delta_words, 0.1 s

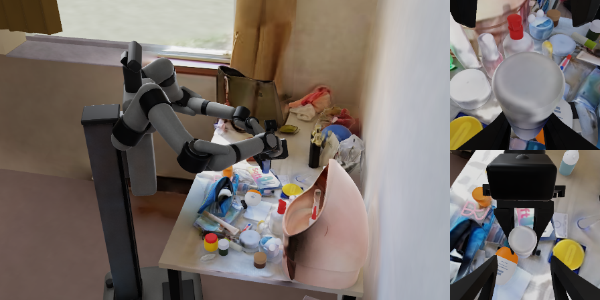R 166 1051 1512, -10 70 70, 99 -1 14, 50. L 160 1134 1544, 12 50 -86, -99 0 -14, 29. Camera 1287, 0 56 83, 100 0 0

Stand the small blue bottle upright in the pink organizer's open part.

R left 2 down 8 away 10 tipaway 0 open 1 L tipaway 0 close 11
